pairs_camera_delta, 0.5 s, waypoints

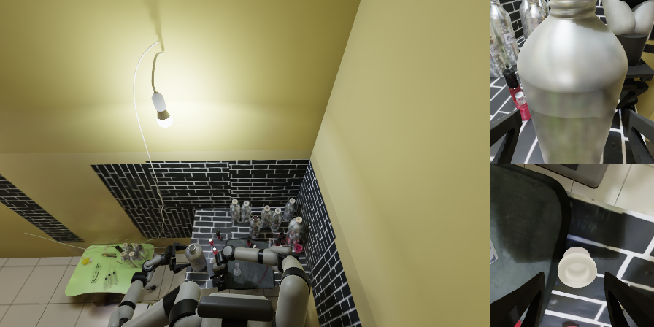R -143 602 1141, 0 70 71, -96 21 -21, 51. L -303 490 1101, 96 -2 28, 22 70 -68, 89. Camera 1279, 1 -70 -72

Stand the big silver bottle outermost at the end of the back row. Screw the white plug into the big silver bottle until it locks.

R: position x=-3 y=+6 z=+4 rotation rx=-0.1 ry=-0.5 rz=+0.0 grip=-24 | L: position x=+30 y=-3 z=+8 rotation rx=+0.1 ry=+0.0 rz=+0.0 grip=-30
